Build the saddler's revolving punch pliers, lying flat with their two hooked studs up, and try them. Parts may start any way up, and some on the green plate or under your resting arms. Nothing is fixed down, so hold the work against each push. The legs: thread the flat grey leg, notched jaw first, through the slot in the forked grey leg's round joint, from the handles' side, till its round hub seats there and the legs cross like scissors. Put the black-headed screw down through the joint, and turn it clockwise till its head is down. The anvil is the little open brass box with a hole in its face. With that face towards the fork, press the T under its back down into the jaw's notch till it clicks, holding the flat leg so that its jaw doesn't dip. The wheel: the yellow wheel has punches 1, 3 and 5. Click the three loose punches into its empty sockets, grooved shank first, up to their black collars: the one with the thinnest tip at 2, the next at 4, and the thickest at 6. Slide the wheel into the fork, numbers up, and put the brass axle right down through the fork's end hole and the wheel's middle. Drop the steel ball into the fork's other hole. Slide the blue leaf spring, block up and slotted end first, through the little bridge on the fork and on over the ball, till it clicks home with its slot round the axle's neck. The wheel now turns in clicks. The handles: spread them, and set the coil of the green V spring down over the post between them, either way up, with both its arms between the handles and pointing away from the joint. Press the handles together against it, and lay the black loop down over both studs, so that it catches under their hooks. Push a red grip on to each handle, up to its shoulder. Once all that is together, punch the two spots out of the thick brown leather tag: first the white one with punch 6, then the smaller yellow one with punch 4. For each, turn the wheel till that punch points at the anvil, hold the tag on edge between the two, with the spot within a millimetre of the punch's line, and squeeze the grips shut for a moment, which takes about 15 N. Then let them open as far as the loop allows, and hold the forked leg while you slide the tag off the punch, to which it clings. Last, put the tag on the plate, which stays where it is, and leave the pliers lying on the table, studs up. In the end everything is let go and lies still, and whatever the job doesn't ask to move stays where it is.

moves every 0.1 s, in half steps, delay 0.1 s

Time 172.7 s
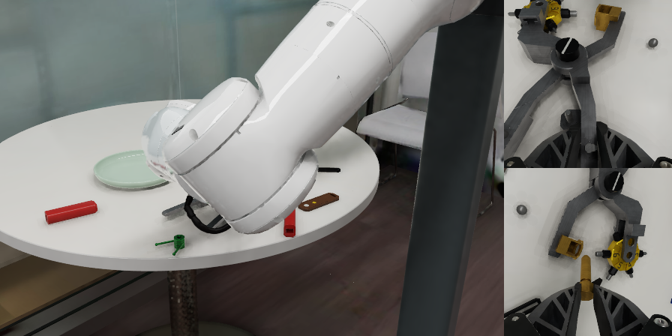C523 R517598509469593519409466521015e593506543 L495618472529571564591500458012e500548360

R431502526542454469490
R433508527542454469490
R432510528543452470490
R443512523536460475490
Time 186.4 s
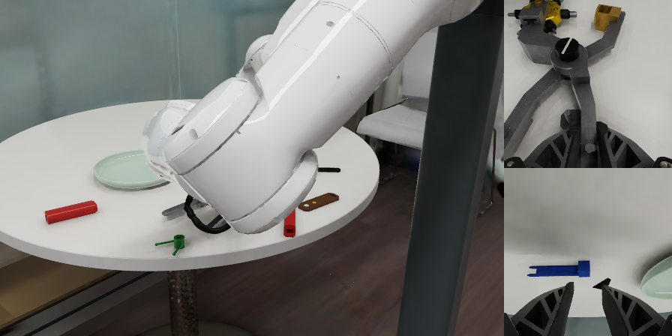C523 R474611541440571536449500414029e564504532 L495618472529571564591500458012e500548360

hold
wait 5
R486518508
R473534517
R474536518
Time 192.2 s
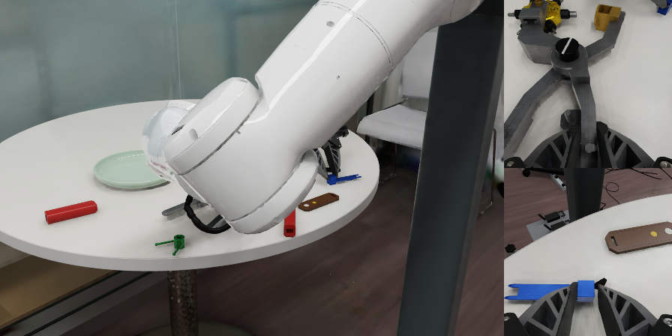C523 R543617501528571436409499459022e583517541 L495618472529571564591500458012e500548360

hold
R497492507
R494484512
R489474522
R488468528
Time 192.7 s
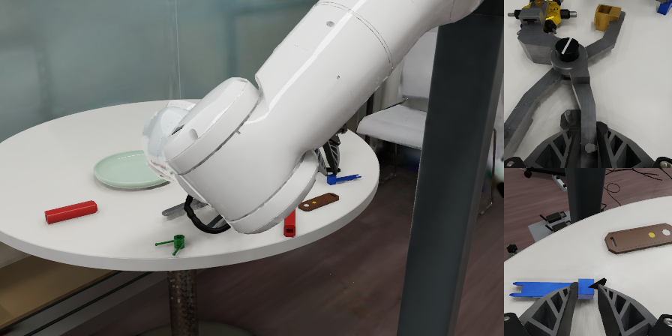C523 R543614503529571435409499458022e583516541 L495618472529571564591500458012e500548360

R491478519505484511508
R498490504508466521508
R501490487508448529500
R502490489511440534500
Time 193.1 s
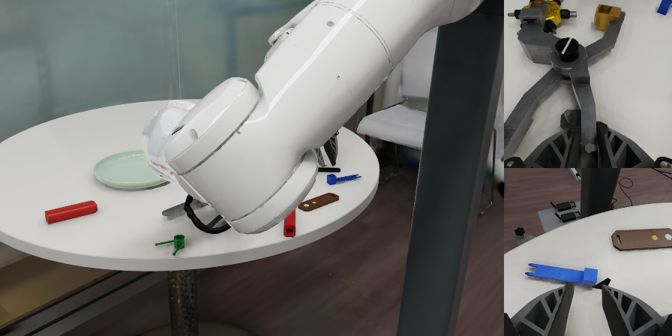C523 R543612506533578447421492439030e584513542 L495618472529571564591500458012e500548360

R500488483511436536500e527502508
R503488483510436535500e533510509
R501488480510436535500
R502490482510436535500
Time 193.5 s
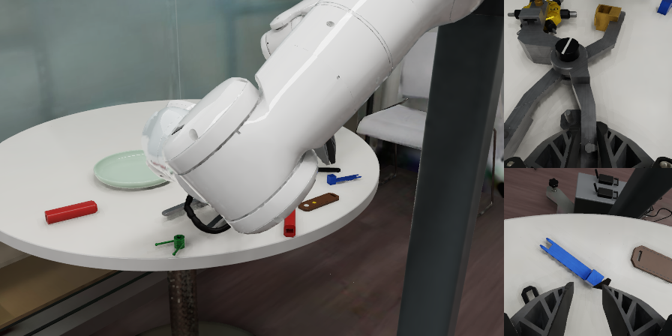C523 R543610505531591471461484409030e588512543 L495618472529571564591500458012e500548360

R503490481510436535500
R505490479511436534500
R507488483511434534500
R510490486513434532500
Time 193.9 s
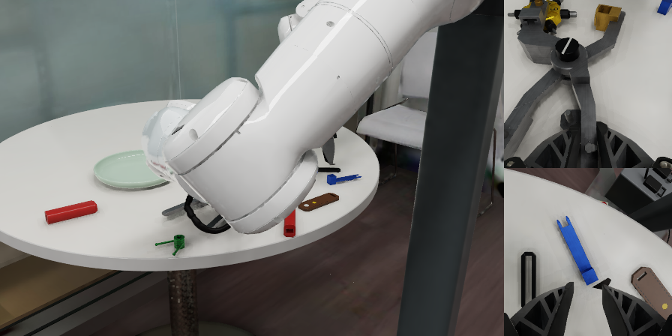C523 R542609503514599491511490401030e593510544 L495618472529571564591500458012e500548360

R512492489511446526500
R511492485508456521500
R508496490502476510500
R508498490498492501500e500490500
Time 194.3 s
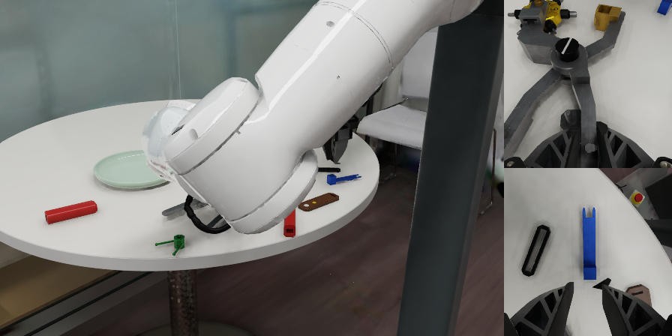C523 R543608502500600500541500409030e597506545 L495618472529571564591500458012e500548360

hold
hold
hold
hold
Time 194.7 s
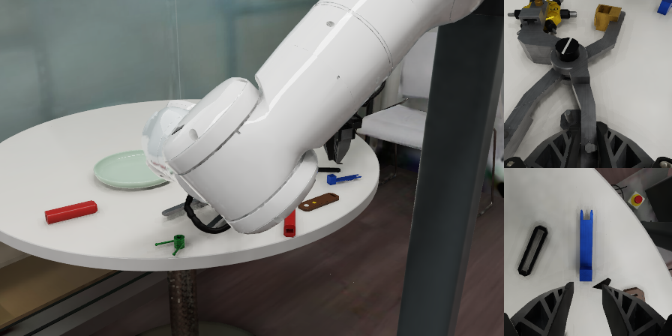C523 R543608502500600500542500409030e596506545 L495618472529571564591500458012e500548360

R502522499
R500546500500502500500
R504552502
R502542503e465492495
R501530502e464478494
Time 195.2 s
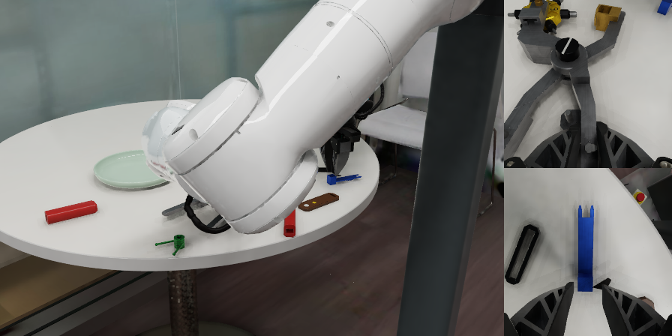C523 R543616501499600499541499409030e594507544 L495618472529571564591500458012e500548360

R503520508
R502512506
R501506502e492494499
R500502500500502500470e493492497
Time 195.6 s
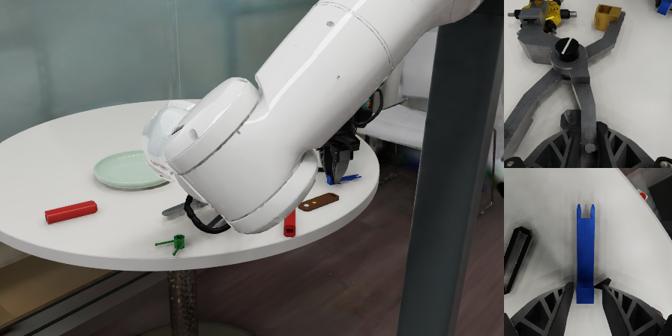C523 R543619501500600500541500409030e590505544 L495618472529571564591500458012e500548360

R500500503500502500470
R500500503500500500484
R500500503500500500487
R500500503500500500487
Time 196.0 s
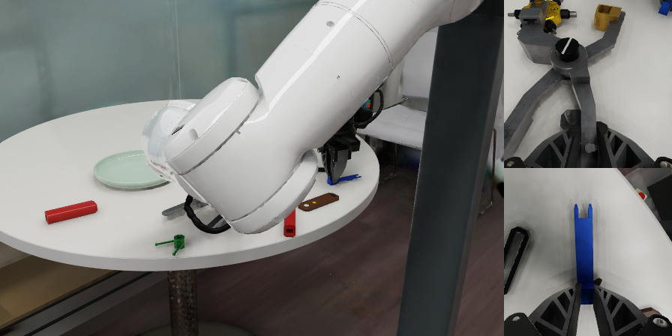C523 R543619501500600499541499409014e589504544 L495618472529571564591500458012e500548360

R500500503500500500487
R500488503
R500476503
R486454498501492502490e485450493
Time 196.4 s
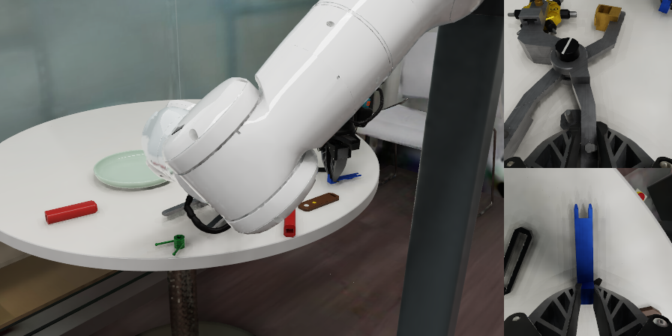C523 R544617502500600499541499409014e588501543 L495618472529571564591500458012e500548360

R469438495501484502490e471434486
R444424490501474502490
R428418487501470502490
R418434487502474503490e444438466
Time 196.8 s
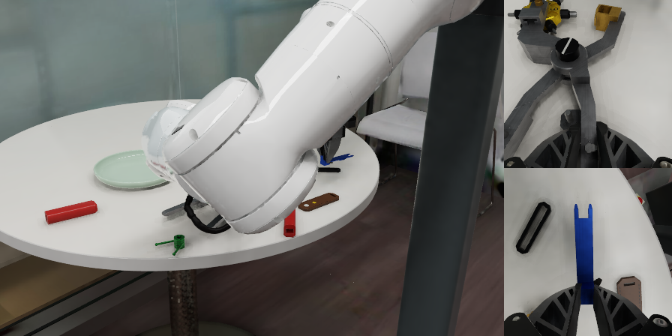C523 R535603499501600499555498417014e583491540 L495618472529571564591500458012e500548360

R423456488502480503490e440442459
R431466492501482502490
R454478498501488502490
R449488494501488502490e455468460
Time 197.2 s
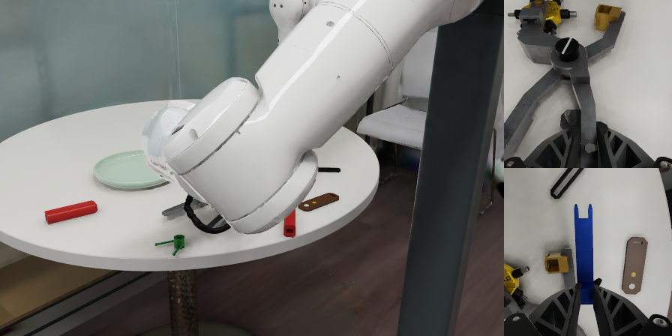C523 R521596495500600498567499425014e571482531 L495618472529571564591500458012e500548360

R439494486500484500490e438466446
R423490491504482502490
R449494497503488500490
R450506491501488502490
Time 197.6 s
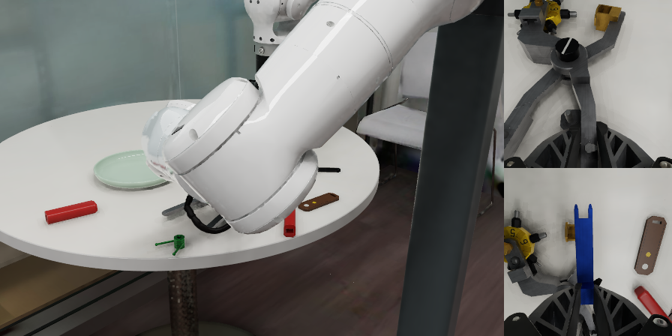C523 R511594493500600499574499433014e562479524 L495618472529571564591500458012e500548360

R439516486498484501490e446498447
R429520482498482501490e439502437
R450512498504488502490
R456522496501488502490
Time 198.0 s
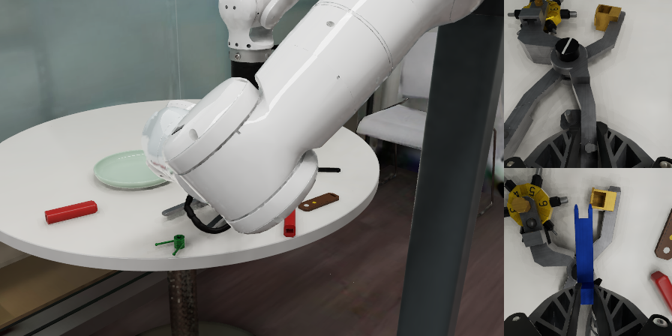C523 R499598490499600499582500443014e552481514 L495618472529571564591500458012e500548360

R454534490500486500490
R453536489500486500490
R462530490500488500490
R476518497
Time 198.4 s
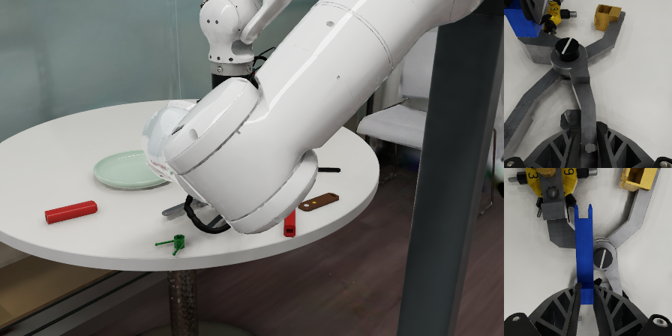C523 R491603488500600498587500450014e547485510 L495618472529571564591500458012e500548360

R482518498500496500490
R484520499500494500490
R486520498500494500490
R489516498
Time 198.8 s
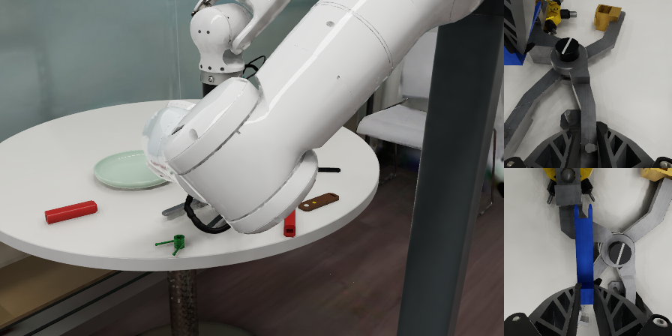C523 R488607487500600498589500454014e544489507 L495618472529571564591500458012e500548360

R489514498500496500490
R490512500
R490512500500496500490
R490514500
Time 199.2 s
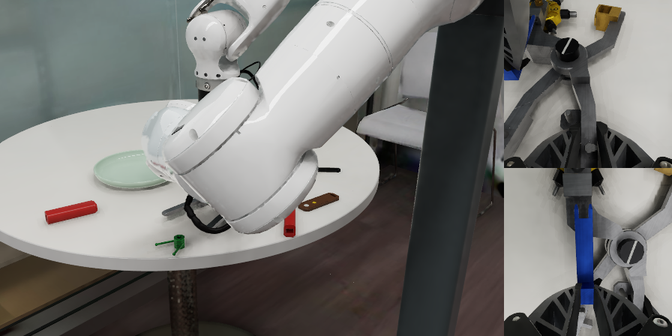C523 R486609487500600498590500457014e543491506 L495618472529571564591500458012e500548360

R493510497
R497504500
hold
hold
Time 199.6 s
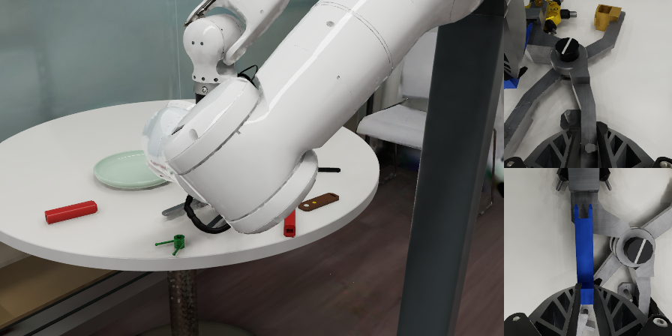C523 R485610487500600498590500457014e542493505 L495618472529571564591500458012e500548360

hold
R502502506
R505504511498504501490
R504504509
R504504502
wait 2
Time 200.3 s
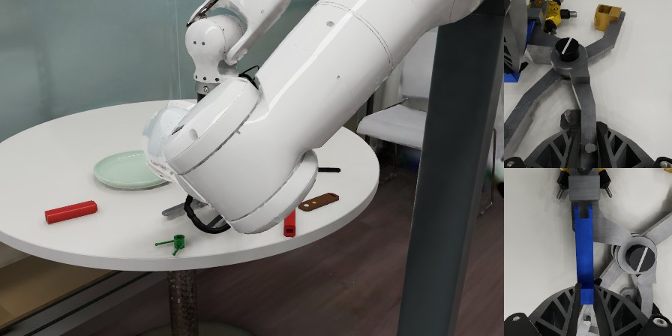C523 R486611488499600498590500455014e543493507 L495618472529571564591500458012e500548360

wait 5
R502500503
R503500505
R504498509
R505498514
R505500514
R504500517
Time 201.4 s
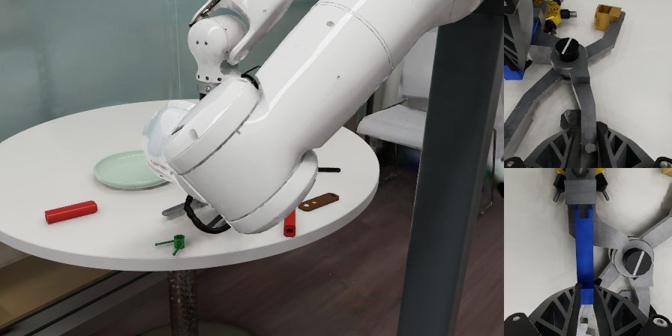C523 R487611489499600497590499456014e544492507 L495618472529571564591500458012e500548360

R507500520
R500500500500500500490
R500500500
hold
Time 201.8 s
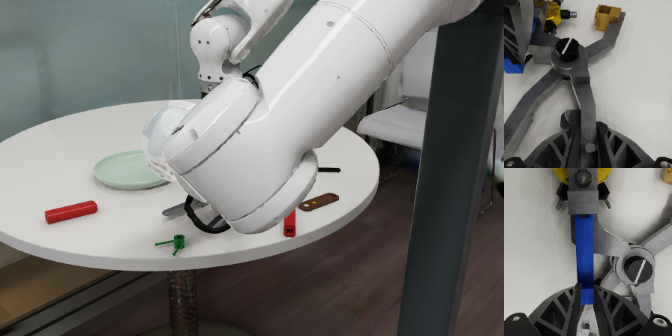C523 R487611490499600497590500456014e544492508 L495618472529571564591500458012e500548360

hold
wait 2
R500500503502500499490
R498500501504500499490
R501500504
